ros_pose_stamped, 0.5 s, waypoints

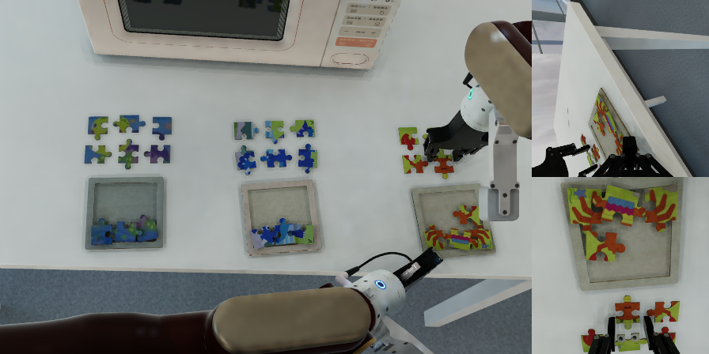R 549 -335 17, 0 0 -100, -4 100 0, 35. L 382 -302 13, 43 -69 -58, -37 45 -81, 0. Camera 168 12 892, 36 -8 -93, -1 -100 8
right_pose: {position: {x: 0.5487, y: -0.3347, z: 0.0171}, orientation: {x: -0.022, y: 1.000, z: 0.001, w: 0.002}}
right_gripper: {position: 0.0347}
left_pose: {position: {x: 0.3823, y: -0.3019, z: 0.0134}, orientation: {x: -0.277, y: 0.845, z: -0.443, w: 0.110}}
left_gripper: {position: 0.0000}

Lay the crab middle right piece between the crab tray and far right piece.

right_pose: {position: {x: 0.4785, y: -0.3547, z: 0.0363}, orientation: {x: 0.021, y: 1.000, z: -0.016, w: -0.014}}
right_gripper: {position: 0.0464}
left_pose: {position: {x: 0.3823, y: -0.3019, z: 0.0134}, orientation: {x: -0.277, y: 0.847, z: -0.440, w: 0.112}}
